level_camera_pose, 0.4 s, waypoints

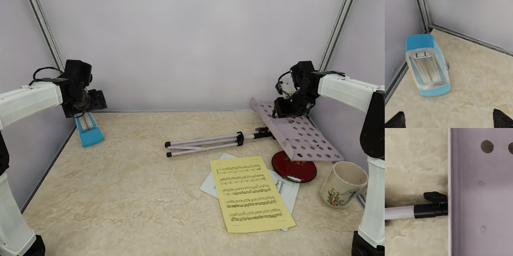R 330 509 689, -15 85 50, 98 7 18, 42. L -388 450 672, -27 67 69, 92 -4 40, 82. Camera 666, -1 64 77, 100 1 0
R582627422485585550598507518042 L403613418473567569592496540082

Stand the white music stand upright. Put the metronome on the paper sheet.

R582627422485585551598507518042 L397609421465566567589500546081
